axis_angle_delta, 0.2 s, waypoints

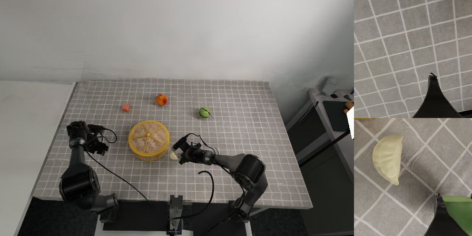R 274 -69 43, 43 3 -90, 63 -73 27, 29. L 237 377 133, 2 -4 -100, -22 -98 4, 45. Camera -163 18 1023, 56 -2 -83, 0 -100 3

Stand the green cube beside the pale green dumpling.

right position: -0.1 0.0 -1.3; rotation: 0.90 0.40 0.16 0.4; gripper: 2.7
left position: 0.0 0.0 0.0; gripper: 4.5
